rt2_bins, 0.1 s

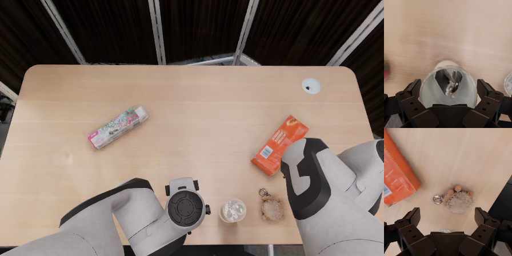R 267 -398 135, -5 17 -98, -96 -28 0, 85. L 226 -72 52, 0 0 -100, 11 -99 0, 85. Camera 191 -74 890, 37 -4 -93, -7 -100 2

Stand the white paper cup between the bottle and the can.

0 128 128 128 128 128 128 1 128 128 133 128 128 128 0
